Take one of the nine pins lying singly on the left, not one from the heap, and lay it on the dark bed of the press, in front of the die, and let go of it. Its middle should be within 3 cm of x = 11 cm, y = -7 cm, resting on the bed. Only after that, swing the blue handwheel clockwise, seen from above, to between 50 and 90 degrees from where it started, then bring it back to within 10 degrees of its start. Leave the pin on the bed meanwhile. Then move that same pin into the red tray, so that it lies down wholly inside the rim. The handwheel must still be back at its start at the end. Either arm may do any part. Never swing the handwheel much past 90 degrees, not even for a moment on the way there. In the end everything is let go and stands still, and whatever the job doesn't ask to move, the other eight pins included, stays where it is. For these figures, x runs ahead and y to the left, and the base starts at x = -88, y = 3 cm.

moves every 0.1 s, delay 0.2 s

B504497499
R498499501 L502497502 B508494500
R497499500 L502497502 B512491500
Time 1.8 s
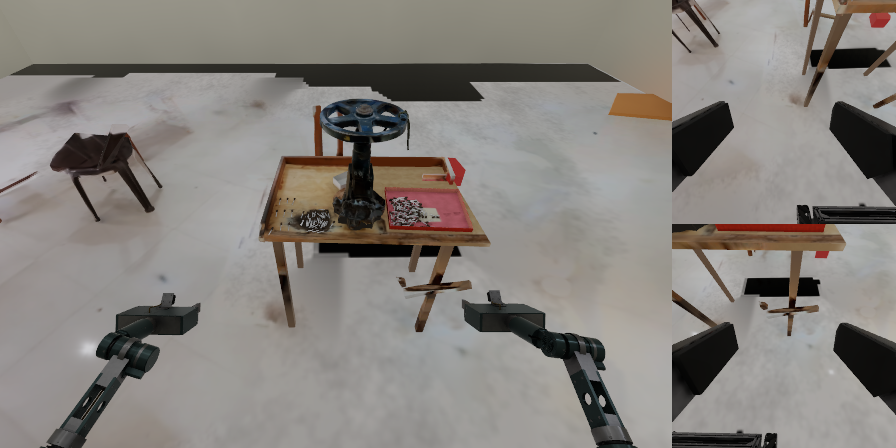C543 R599693376498567574600501501080e605646237 L394694374499569572600503500080e389646236 E500543

R498500500 L501498502 B515489500
L501499502 B516489500
L501499502 B516489500
B516489500
B516489500
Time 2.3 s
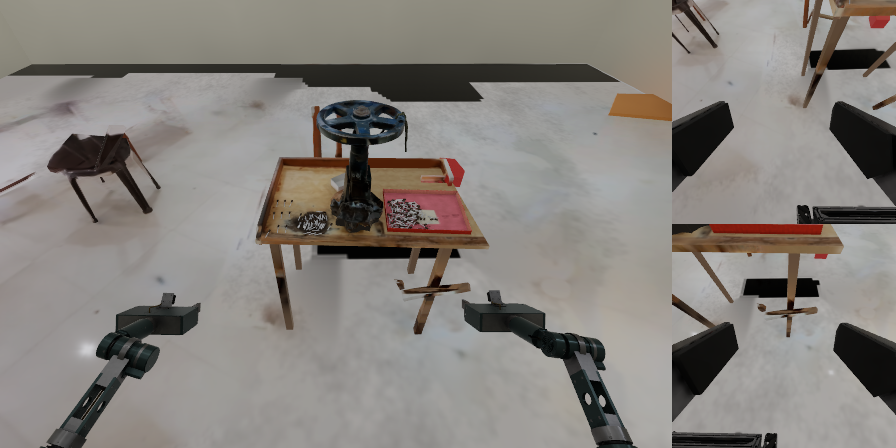C543 R598694373498567574600501502080e606648234 L393696370498569572600503500080e390648231 E500543

B516489500
B516488501
B516488501
B516488500
B516489500
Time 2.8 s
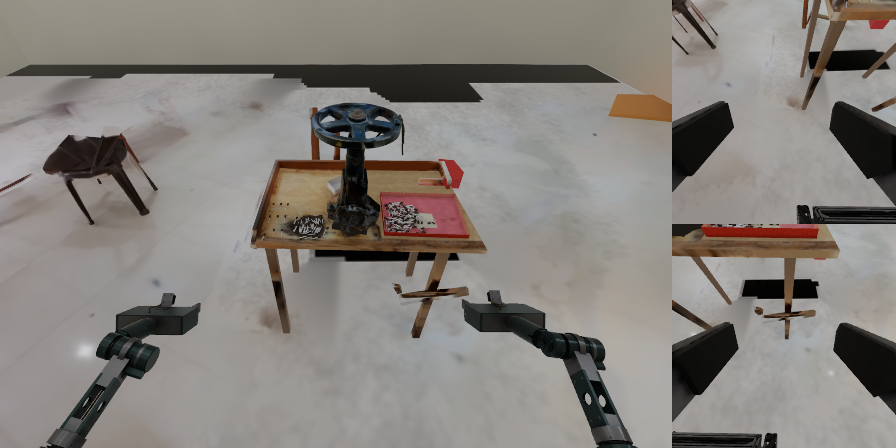C543 R598695376499567574600501501080e604649236 L393697374499569572600503499080e388649236 E500543

B516489500
B515489501
B515489501
B515489500
B516489500
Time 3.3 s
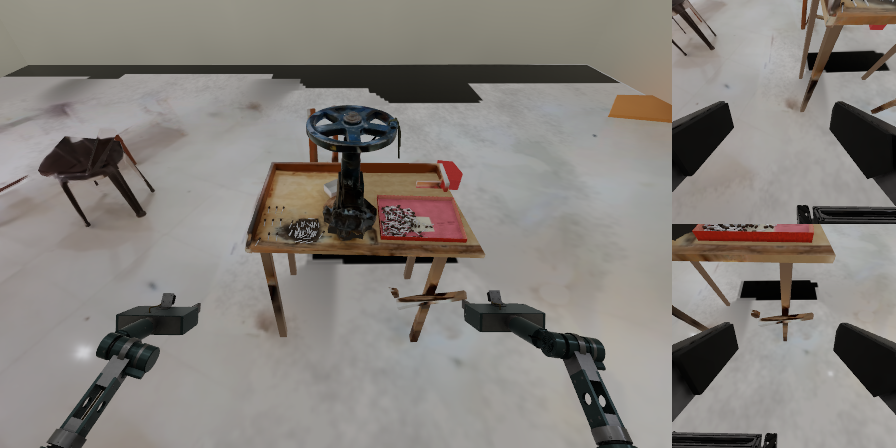C542 R599689378499567574600501501080e605643239 L394691377499569572600503499080e389642238 E500543

B516488500
B516488500
B516488500
B516489501
B516489501
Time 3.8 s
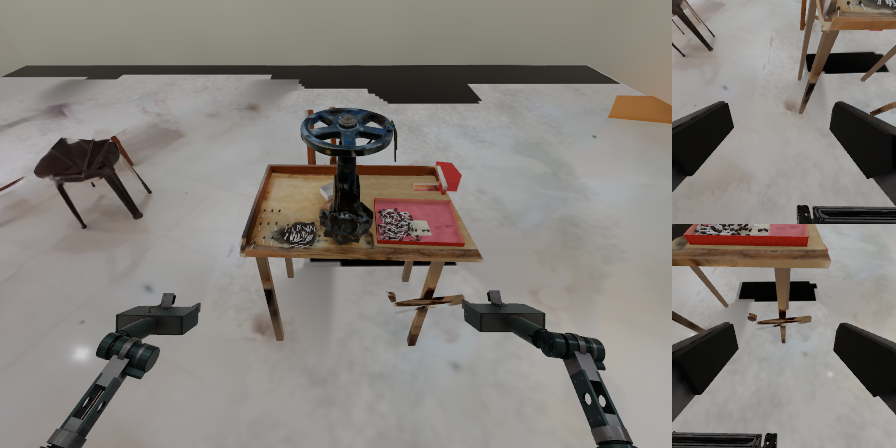C543 R601692376498567574600501501080e608646236 L396694373498569572600503500080e392646234 E500543

B516489500
B516489500
B516488500
B516488500
B516488500
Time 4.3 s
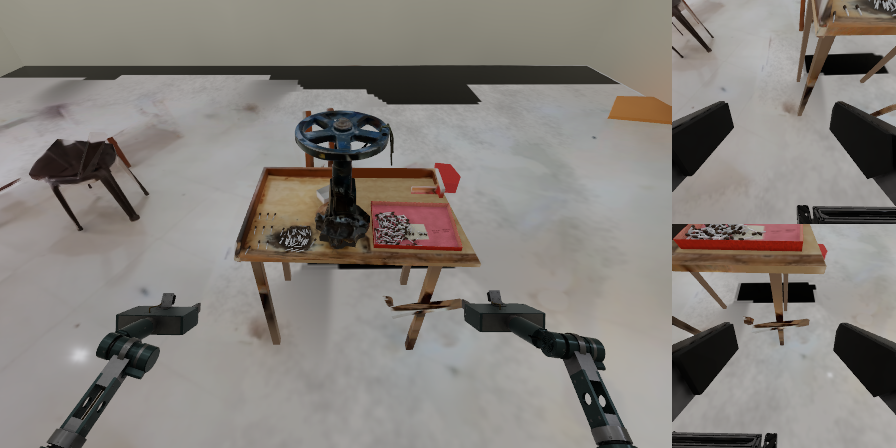C543 R601694380498567574600501501080e608648240 L395695376498569572600503500080e392647238 E500543

B516489500
B516489501
B515489501
B515489501
B515488500
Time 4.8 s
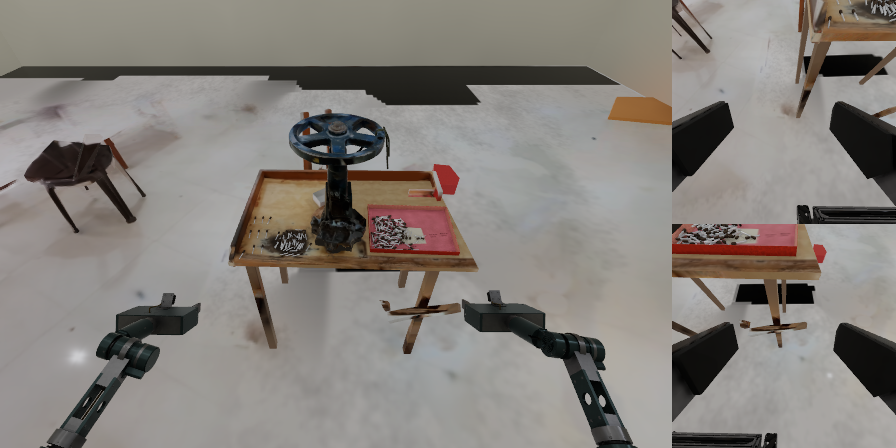C543 R599691376499567574600501500080e604645236 L394693376499569572600503498080e388644238 E500543

B516488500
B516488500
B516489501
B516489501
B516489501
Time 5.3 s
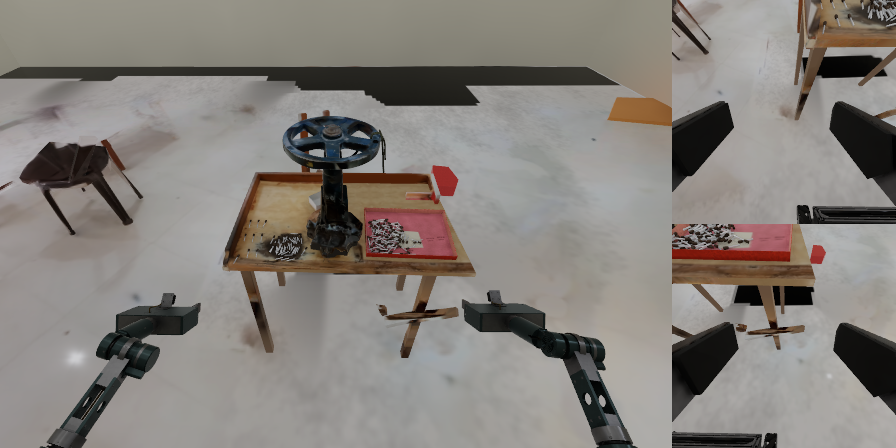C544 R603695373497567574600501502080e612649234 L398697368497569572600503501080e396649229 E500543

B516489501
B516488500
B516488500
B516488500
B516489501
